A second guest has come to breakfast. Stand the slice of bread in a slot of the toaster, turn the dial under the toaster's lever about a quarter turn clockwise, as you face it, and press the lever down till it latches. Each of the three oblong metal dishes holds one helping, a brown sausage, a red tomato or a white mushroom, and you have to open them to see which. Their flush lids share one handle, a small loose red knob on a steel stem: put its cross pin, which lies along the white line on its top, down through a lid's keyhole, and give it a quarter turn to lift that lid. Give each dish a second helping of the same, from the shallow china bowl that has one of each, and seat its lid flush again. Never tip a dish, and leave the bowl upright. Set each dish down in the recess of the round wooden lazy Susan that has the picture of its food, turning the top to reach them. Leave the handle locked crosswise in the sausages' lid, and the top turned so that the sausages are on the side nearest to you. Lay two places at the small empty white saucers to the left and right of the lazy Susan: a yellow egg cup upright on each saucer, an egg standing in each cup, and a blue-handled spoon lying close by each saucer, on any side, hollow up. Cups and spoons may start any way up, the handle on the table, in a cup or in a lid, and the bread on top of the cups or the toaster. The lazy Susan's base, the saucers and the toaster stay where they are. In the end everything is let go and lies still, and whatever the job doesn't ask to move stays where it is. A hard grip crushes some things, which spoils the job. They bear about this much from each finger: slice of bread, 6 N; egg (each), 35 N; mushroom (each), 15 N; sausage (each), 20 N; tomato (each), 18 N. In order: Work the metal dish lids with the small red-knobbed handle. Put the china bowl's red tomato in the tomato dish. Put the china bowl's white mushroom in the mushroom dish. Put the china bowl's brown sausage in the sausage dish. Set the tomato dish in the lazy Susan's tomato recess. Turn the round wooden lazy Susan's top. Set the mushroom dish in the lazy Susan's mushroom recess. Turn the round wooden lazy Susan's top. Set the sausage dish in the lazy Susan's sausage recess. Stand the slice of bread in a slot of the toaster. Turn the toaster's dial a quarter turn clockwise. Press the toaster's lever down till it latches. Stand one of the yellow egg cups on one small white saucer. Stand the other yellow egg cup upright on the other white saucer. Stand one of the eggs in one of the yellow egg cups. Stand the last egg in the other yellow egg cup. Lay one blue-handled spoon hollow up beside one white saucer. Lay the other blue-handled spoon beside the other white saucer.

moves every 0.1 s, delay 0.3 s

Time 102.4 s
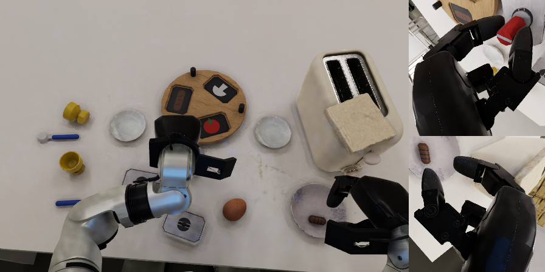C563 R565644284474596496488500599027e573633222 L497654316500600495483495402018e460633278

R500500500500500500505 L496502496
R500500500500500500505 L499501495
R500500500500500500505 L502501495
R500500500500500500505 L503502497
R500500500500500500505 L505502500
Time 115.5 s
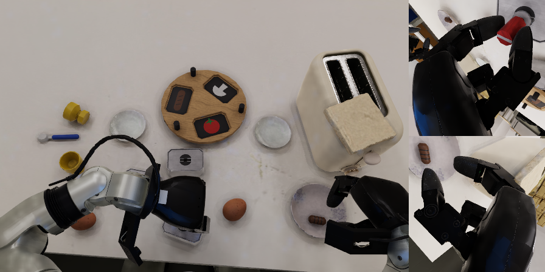C563 R565644284474596496488501599027e573633222 L495655282494600500405494529018e437624269

L500499516
L499499517
L499499517
L499499517
L500499512
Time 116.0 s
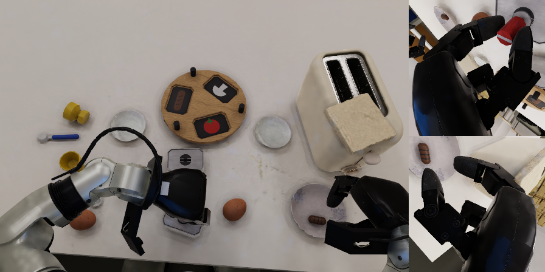C563 R565644284474596496488501599027e573633222 L495655287494600500405494530018e438624271

L500499511
L500498510
L500498510
L500498509
L500498509
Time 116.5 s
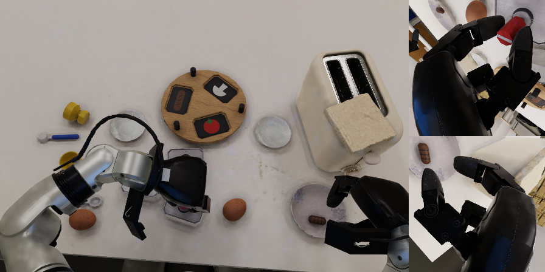C563 R565644284474596496488501599027e573633222 L495655291494600499405494530018e441623274

L500499507
L500500503
L500500502501496499490
L500500502501492500490
L500500501501485500490
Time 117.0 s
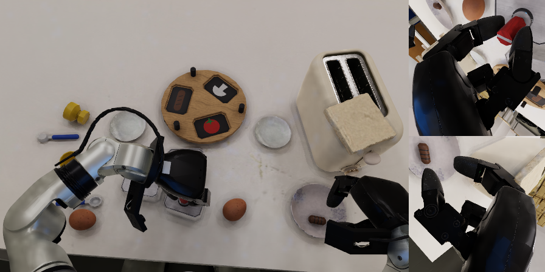C563 R565644284474596496488501599027e573633222 L495656294494600499405495530018e442623274

L500500501501481501490
L500500501501478501490
L500500502500478501490
L499500502500477501490
L499500502501478501490
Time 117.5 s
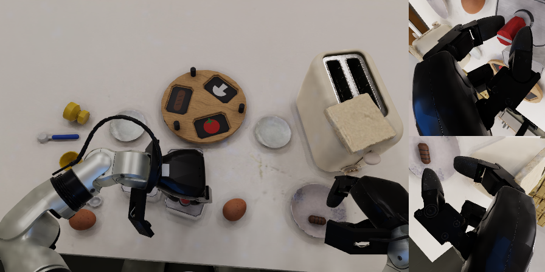C563 R565644284474596496488501599027e573633222 L496656294496600499401496510018e439625271

L498500501501477502490
L498500501501477502490
L498500501501477502490
L498500501501478501490
L498500502501477501490
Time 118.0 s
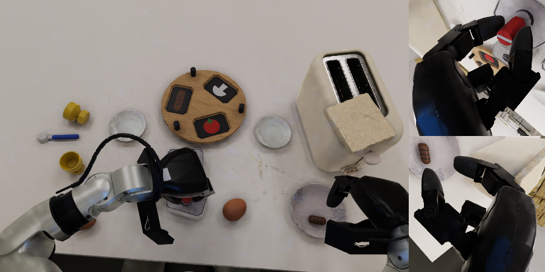C563 R565644284474596496488501599027e573633222 L497656294497600497403496477018e438629266

L498500501500477501490
L498500501500477501490
L497500501501477502490
L497500500501478502490
L497501500501477501490e518518495
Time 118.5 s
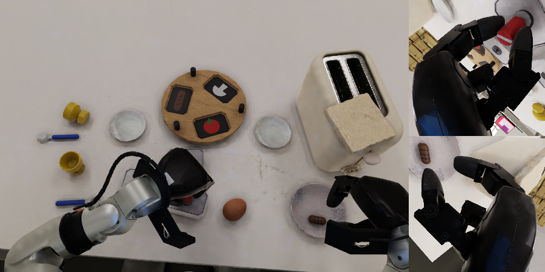C563 R565644284474596496488501599027e573633222 L497656294498600495416495446018e441636263

L497501500501477501490e520518495
L497501500501477501490
L497501500501482502490
L497501500501485502490
L497501500500491501490
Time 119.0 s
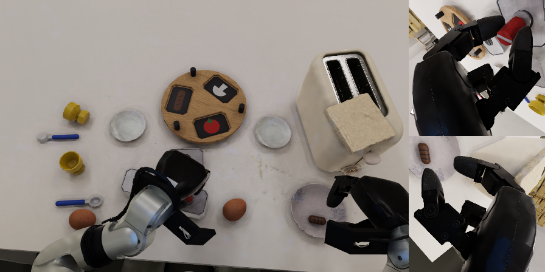C563 R565644284474596496488501599027e573633222 L497656294499600495435495424018e448642262

L498501499500496501490
L499501499
L499501498
L499501498
L499501498
